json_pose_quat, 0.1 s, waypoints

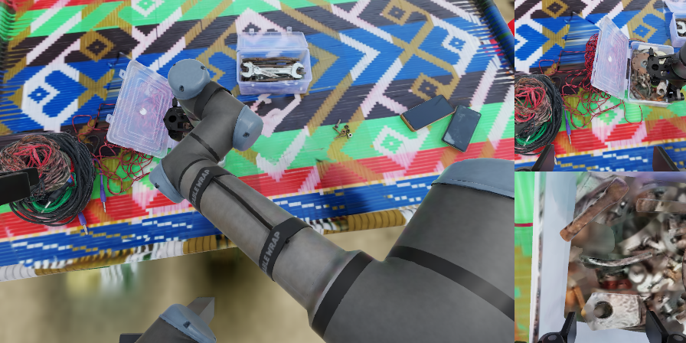R 580 154 33, 0 -4 -100, 100 5 0, 63. L 372 373 423, 48 2 -88, 0 -100 -2, 88. Camera 277 49 743, 29 -1 -96, -1 -100 1
{"right": {"position": [0.580, 0.154, 0.033], "rotation": [0.016, 0.689, 0.725, -0.015], "gripper": 0.063}, "left": {"position": [0.372, 0.373, 0.423], "rotation": [0.013, -0.969, 0.001, -0.245], "gripper": 0.088}}

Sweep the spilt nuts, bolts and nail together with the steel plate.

{"right": {"position": [0.580, 0.154, 0.074], "rotation": [0.017, 0.687, 0.726, -0.017]}}
